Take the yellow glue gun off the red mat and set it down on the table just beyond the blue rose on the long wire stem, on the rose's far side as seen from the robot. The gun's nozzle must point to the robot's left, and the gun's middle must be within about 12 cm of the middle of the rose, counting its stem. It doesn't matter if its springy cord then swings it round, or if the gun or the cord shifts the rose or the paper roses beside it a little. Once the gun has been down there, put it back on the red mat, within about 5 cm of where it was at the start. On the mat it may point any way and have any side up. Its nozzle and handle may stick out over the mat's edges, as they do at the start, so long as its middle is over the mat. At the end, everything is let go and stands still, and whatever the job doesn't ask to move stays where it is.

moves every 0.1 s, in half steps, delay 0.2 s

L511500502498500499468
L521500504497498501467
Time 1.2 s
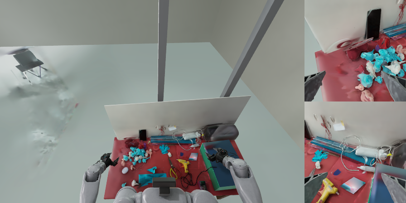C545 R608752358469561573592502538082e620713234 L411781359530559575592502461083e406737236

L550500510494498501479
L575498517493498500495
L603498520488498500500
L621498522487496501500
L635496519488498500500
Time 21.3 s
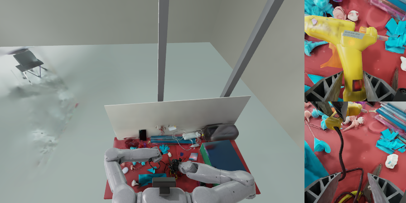C545 R531799348451576541564500577040e626712290 L500802360499597523589490545029e426718330

R511480493
R527456487 L509492501500504500490
R540436482 L518486502
R563412486502506501500 L540466504500512500490
R583396493503510502500 L556454505500518500490
R605396514508520505500 L586444502503524499490
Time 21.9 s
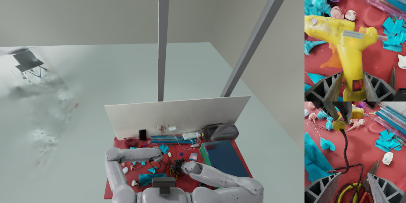C545 R538788343450577539563501578040e628708275 L503799359499598522590491542029e430717332

R618400530513528506500 L606444494501528498490
R630412537513532506500 L622456483501530498490
R633418537512532507500 L624472479501530498490
R642432538510532506500 L628488470500530500490
R645440537510532506500 L627494467500530500490
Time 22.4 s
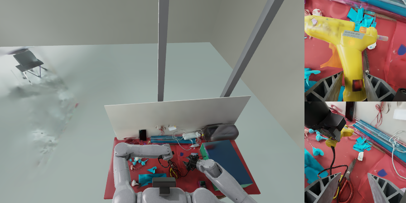C545 R565764348454571554577500564040e625705245 L529788357506597522598490519029e447713338

R643454536510530506500 L628506463501530498490
R641462535510528506500 L627516464501530498490
R620474526507524507500 L610542465500526500490
R599482523506520506500 L597560469500520500490
R564490515505514503500 L571582474499512502490
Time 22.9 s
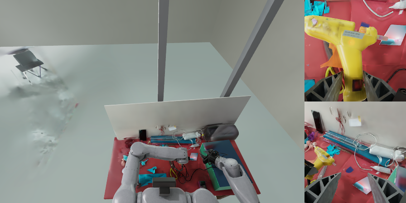C545 R596754356464564568589501546040e621706235 L557789350511597521599490496029e471715339

R541494510503508502500 L553592479
R518498505 L527600487e537566467
R508500503 L516600486e526570467
L507586485
L505566489
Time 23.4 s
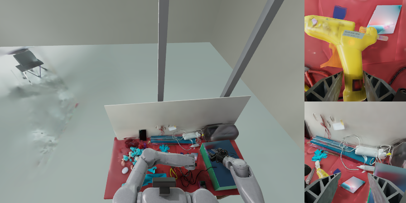C545 R608752358469562572592502538040e620707234 L571812346512597521599490489029e487726332

L502544494
L500536496
L502528497e501530484
L500526496e499532483
L501516491
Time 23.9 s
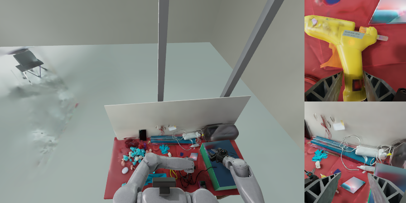C545 R608752358469561572592502538040e621707234 L572823345512597521599491488029e489734327

L499508497
hold
hold
hold
hold
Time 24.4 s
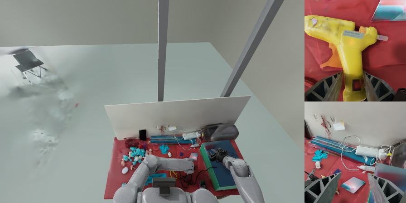C545 R608752358469561572592502538040e621707234 L571826345512597520599490489029e489737326

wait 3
L501500498500500500524
L501500498500500500524
L500500500500500500520
L500500500500500500505
hold
hold
